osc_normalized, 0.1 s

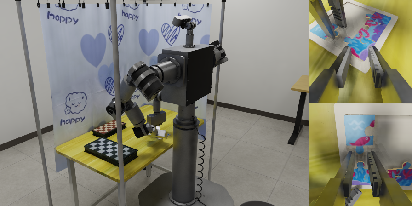R 269 -62 23, 0 0 -100, -21 -98 0, 14. L 227 -34 18, 26 -75 -61, -94 -33 0, 20. Camera -761 1381 901, 55 -76 -34, -81 -59 0

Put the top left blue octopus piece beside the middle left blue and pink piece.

[-0.002, 0.002, -0.008, 0.000, 0.000, 0.000, 0.63, 0.000, 0.000, 0.000, 0.000, 0.000, 0.000, 0.49]
